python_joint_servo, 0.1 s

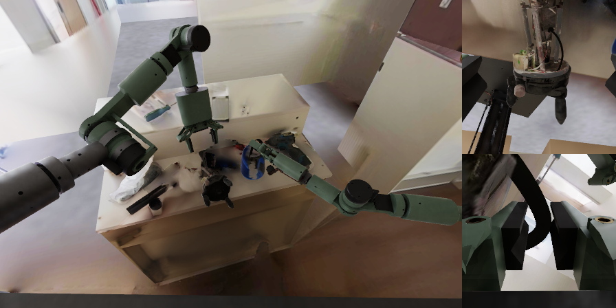R joints 139 -58 -159 -103 -38 32 -23, 634 -79 168, 70 71 -3, -36 39 85, 16. L joints 9 105 -77 -36 -37 116 -75, 624 98 169, -25 -12 -96, 48 -88 -2, 75. Torso joints 626. Base. Head 0 48. Camera 105 0 709, 67 1 -74, 1 -100 0
right.servo_j([2.430, -1.006, -2.782, -1.803, -0.664, 0.567, -0.393])
right.gripper.move(0.016)
left.servo_j([0.153, 1.834, -1.350, -0.621, -0.643, 2.020, -1.309])
left.gripper.move(0.075)
torso.move(0.626)
base.move(0.000, 0.000, 0.000)
head.move(0.000, 0.838)

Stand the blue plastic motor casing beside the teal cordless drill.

right.servo_j([2.423, -1.006, -2.774, -1.798, -0.688, 0.558, -0.371])
right.gripper.move(0.000)
left.servo_j([0.153, 1.835, -1.350, -0.621, -0.642, 2.020, -1.309])
